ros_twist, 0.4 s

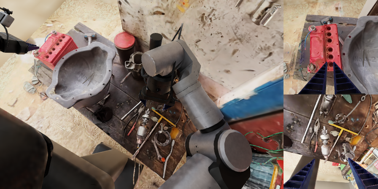R 346 -149 200, -18 -4 -98, 21 -98 0, 81. L 344 468 283, 63 2 -77, -2 -100 -5, 16. Camera 187 -172 778, 30 16 -94, 44 -90 -1

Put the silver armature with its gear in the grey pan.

right_twist: {linear: {x: -0.190, y: 0.024, z: -0.187}, angular: {x: -0.12, y: -0.38, z: -0.02}}
right_gripper: {position: 0.071}
left_twist: {linear: {x: -0.002, y: 0.174, z: 0.124}, angular: {x: -0.09, y: -0.19, z: 0.19}}
left_gripper: {position: 0.017}
